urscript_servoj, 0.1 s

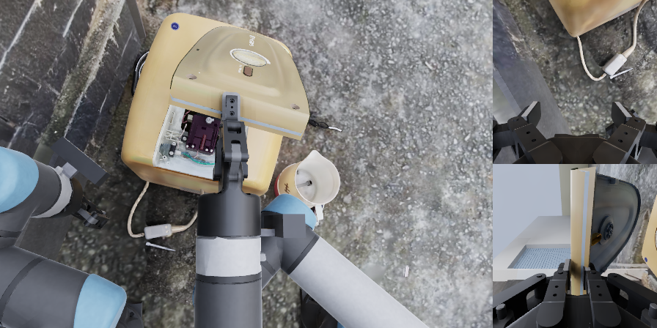R joints -136 -91 106 -197 -137 89, 414 42 604, 100 -4 2, 2 0 -100, 13. L joints -204 -116 116 -90 -90 17, 332 308 315, 0 1 -100, -65 -76 0, 85. Camera 271 87 957, 20 -17 -96, -4 -99 17
servoj([-2.3650, -1.5840, 1.8546, -3.4314, -2.3879, 1.5550]) # right
rq_move(215) # right
servoj([-3.5522, -2.0320, 2.0285, -1.5660, -1.5648, 0.2945]) # left
rq_move(0) # left

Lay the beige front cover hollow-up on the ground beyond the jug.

servoj([-2.4648, -1.6005, 1.8678, -3.4002, -2.3468, 1.6250]) # right
rq_move(255) # right
